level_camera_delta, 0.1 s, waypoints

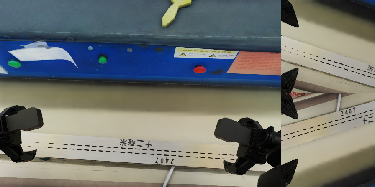R 263 826 155, -17 97 18, 36 -11 93, 95. L -322 827 189, 18 97 17, 25 13 -96, 95. Camera 950, 0 93 37, 100 0 0

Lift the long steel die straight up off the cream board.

R496511499497492494500 L501513498496509506500
